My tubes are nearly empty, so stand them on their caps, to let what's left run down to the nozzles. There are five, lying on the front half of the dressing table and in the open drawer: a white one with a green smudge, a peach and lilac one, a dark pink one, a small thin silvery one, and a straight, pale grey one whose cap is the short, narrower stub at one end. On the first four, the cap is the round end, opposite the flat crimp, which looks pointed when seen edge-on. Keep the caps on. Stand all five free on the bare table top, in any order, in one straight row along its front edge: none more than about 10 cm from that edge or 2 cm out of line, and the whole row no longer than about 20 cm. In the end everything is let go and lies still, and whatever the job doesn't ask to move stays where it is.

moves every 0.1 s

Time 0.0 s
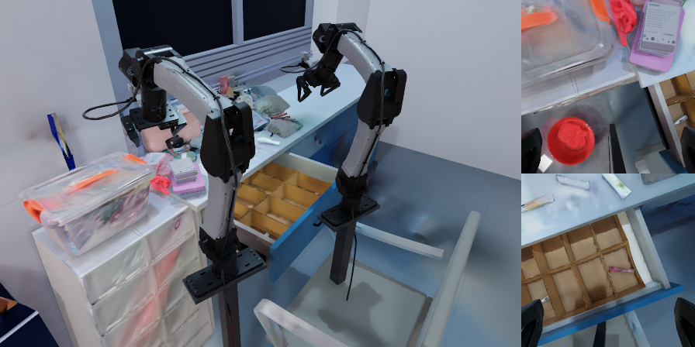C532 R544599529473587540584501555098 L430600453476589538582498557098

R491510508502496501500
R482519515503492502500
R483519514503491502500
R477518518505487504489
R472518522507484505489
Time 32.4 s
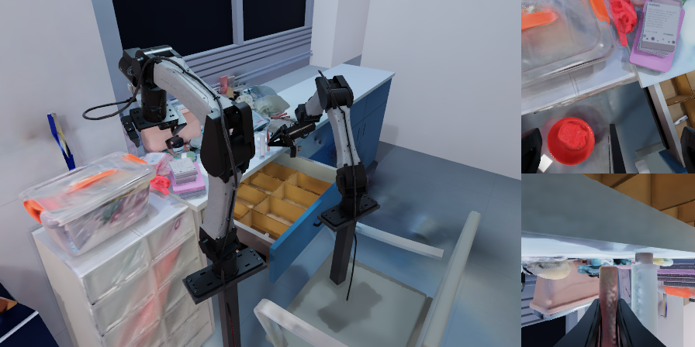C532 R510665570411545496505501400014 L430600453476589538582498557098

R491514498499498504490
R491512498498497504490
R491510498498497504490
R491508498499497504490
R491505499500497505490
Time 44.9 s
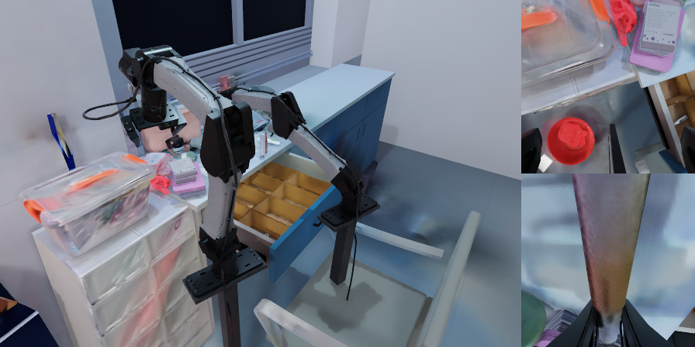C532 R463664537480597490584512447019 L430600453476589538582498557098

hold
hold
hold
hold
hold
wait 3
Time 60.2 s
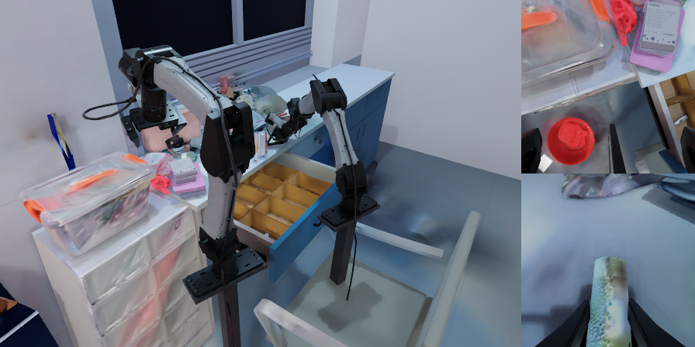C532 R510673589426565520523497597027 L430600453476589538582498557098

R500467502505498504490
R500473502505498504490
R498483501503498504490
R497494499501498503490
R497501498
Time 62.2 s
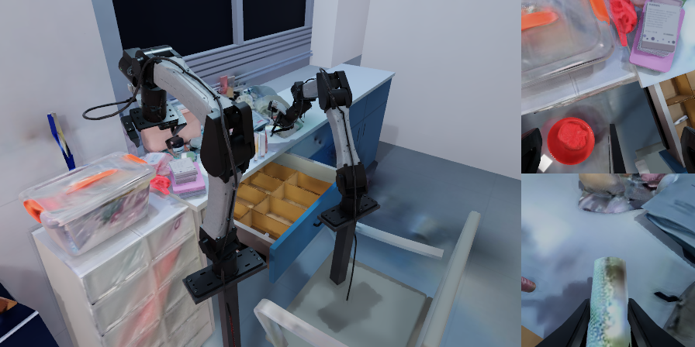C532 R515657589431570519511485598027 L430600453476589538582498557098

R530466477508489472490
R528473473507489471490
R525479469507489471490
R521480466507488471490
R515483464508487471490
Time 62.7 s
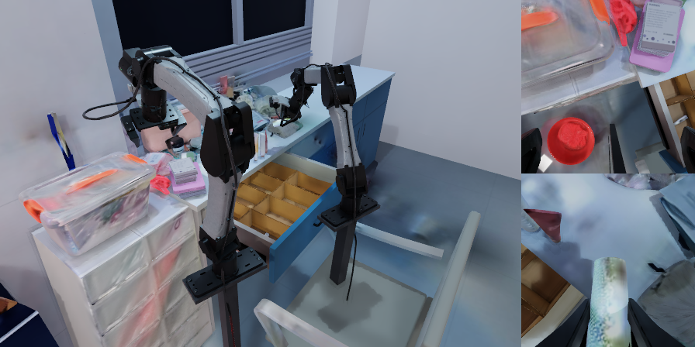C532 R524647582451585520492473596027 L430600453476589538582498557098

R514488461507488471490
R512495461507489470490
R511498464507490470490
R509499467508490470490
R508499469509490471490
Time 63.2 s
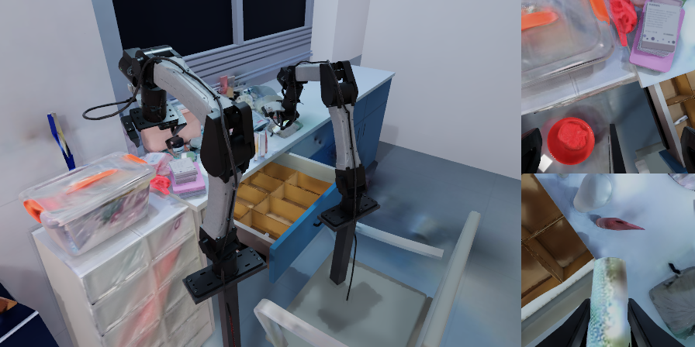C532 R522645566477595522464471588027 L430600453476589538582498557098

R506501471510490471490
R505501473510491471490
R502501477511491471490
R500501479512491471490
R499502480512491471490
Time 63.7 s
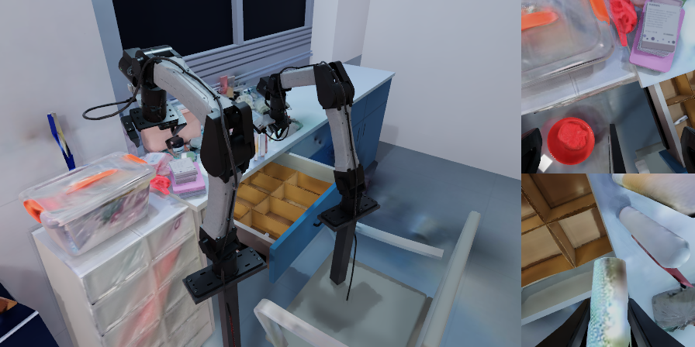C532 R517649555501596529441477578027 L430600453476589538582498557098

R498502481513491471490
R495504484513492471490
R494509486513492470490
R491515488512493469490
R489517489511493468490
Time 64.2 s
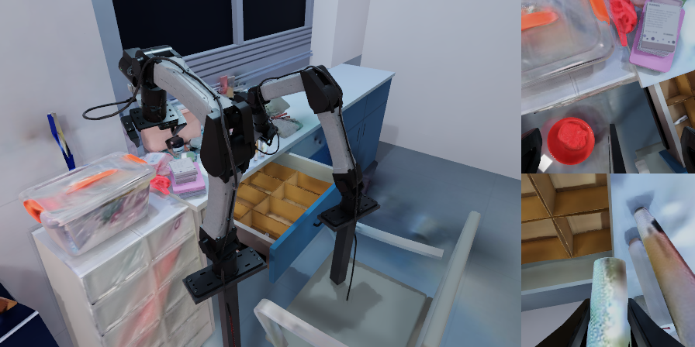C532 R507654546521588542424487564027 L430600453476589538582498557098

R483513494512493470490
R479509497513493472490
R488503501512495477490
R490502503509498482490
R493501505507500486490
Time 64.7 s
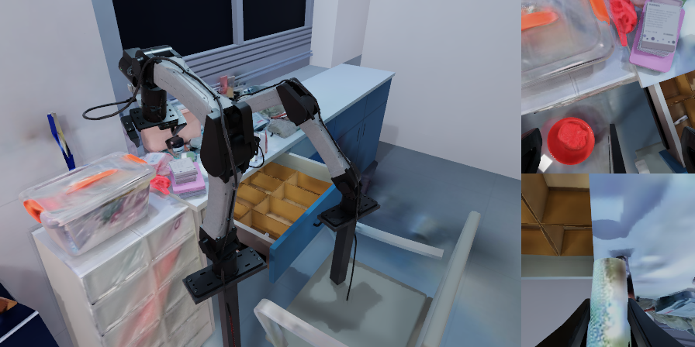C532 R494661544532579552416498555027 L430600453476589538582498557098

R490500507506501489490
R494502505505501490490
R499502501504501490490
R504503499503500489490
R508504500504500490490
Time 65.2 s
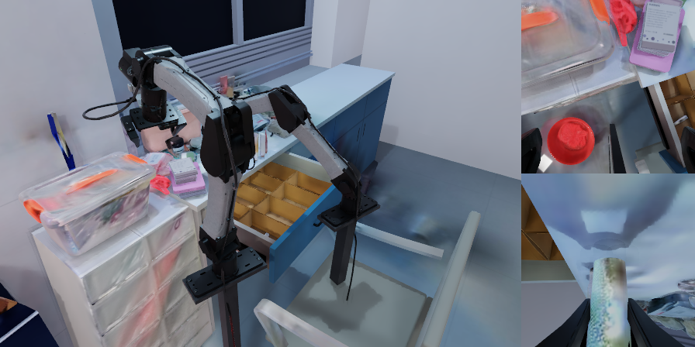C532 R488663545533578553417497556027 L430600453476589538582498557098

R510505501504500490490
R510504501504500490490
R510507501504500490490
R510509501504500491490
R509509501504500491490
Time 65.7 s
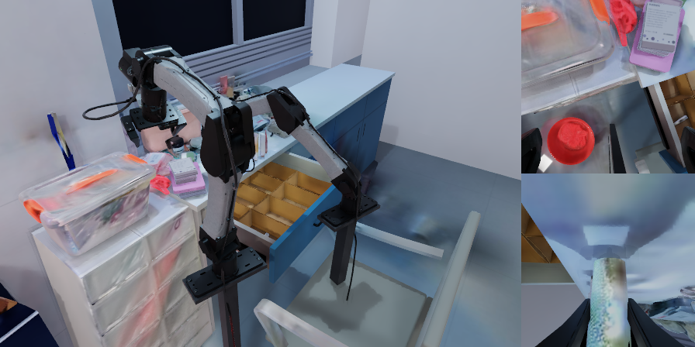C532 R488666545535578552418499557027 L430600453476589538582498557098

R509507501504500491490
R509505501504500491490
R509503501504499491490
R509502501504499492490
R509502501504499492490
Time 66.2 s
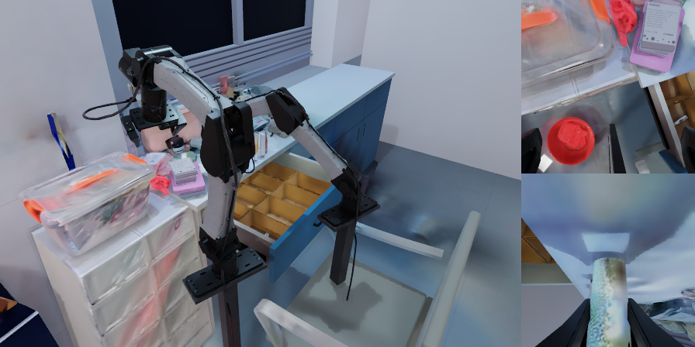C532 R489667546536577554417499556027 L430600453476589538582498557098

R509502500503500492490
R508502500502500494490
R507502500500500495490
R506502499499501497490
R505502499
